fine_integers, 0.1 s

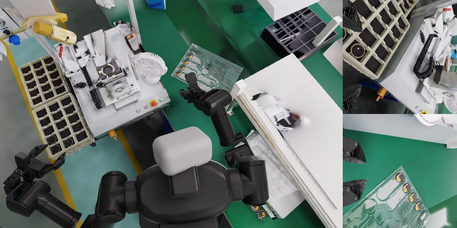R 552 -95 99, 62 18 -77, 28 -96 0, 28. L 268 556 215, 71 -40 -58, -49 -87 0, 92. Camera -22 29 1366, 33 -2 -95, -11 -99 -2
55195,-9466,9855,-28371,-4072,-10340,2843,26786,55620,21538,25198,-6534,12959,9240

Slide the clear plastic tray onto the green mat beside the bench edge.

58304,-9629,8189,-28649,-6101,-8086,2834,26786,55621,21538,25198,-6534,12959,9240
